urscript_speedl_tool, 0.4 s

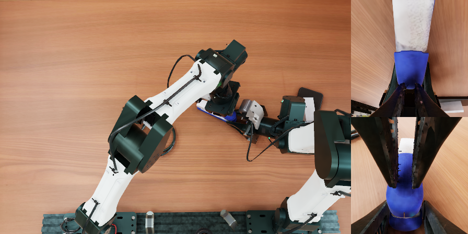R 157 875 289, -80 45 41, 45 -1 89, 34. L 142 828 296, 36 92 -18, 44 0 90, 8. Camera 888, -2 95 32, 100 2 0

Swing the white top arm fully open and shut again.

speedl(in_tool([0.000, 0.000, 0.000, 0.00, 0.00, 0.00]), a=5) # right
rq_move(255) # right
speedl(in_tool([-0.001, 0.000, 0.000, 0.00, 0.00, 0.00]), a=5) # left
rq_move(232) # left
